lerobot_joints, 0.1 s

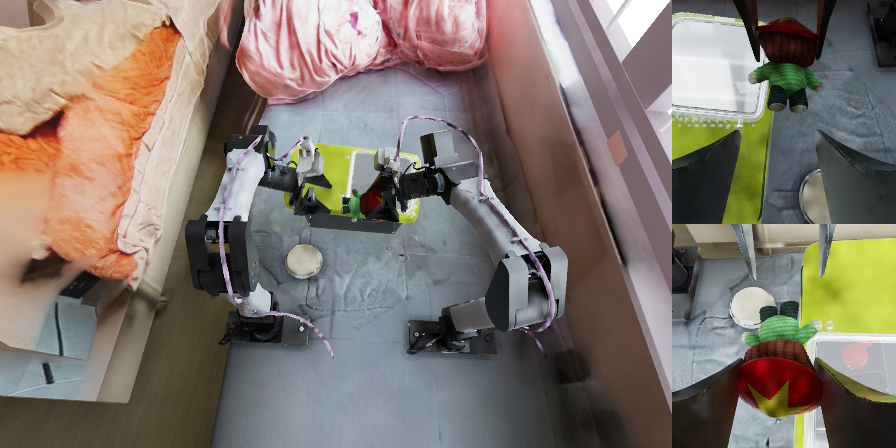R joints 17 80 65 -40 -62 -51, 257 -12 223, 0 92 -38, 100 -1 -2, 63. L joints 1 88 75 -76 69 91, 266 89 231, 2 -93 -35, -100 -1 -3, 66. Camera -195 39 940, 48 3 -88, 5 -100 -1
{"right_j1.pos": 16.7, "right_j2.pos": 80.2, "right_j3.pos": 64.9, "right_j4.pos": -40.5, "right_j5.pos": -62.3, "right_j6.pos": -51.5, "right_grip.pos": 73, "left_j1.pos": 0.8, "left_j2.pos": 87.6, "left_j3.pos": 74.7, "left_j4.pos": -76.1, "left_j5.pos": 69.2, "left_j6.pos": 90.9, "left_grip.pos": 76}

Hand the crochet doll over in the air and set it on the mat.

{"right_j1.pos": 16.7, "right_j2.pos": 80.2, "right_j3.pos": 64.9, "right_j4.pos": -40.5, "right_j5.pos": -62.3, "right_j6.pos": -51.5, "right_grip.pos": 40, "left_j1.pos": -3.8, "left_j2.pos": 84.1, "left_j3.pos": 69.5, "left_j4.pos": -64.9, "left_j5.pos": 69.7, "left_j6.pos": 78.0, "left_grip.pos": 58}
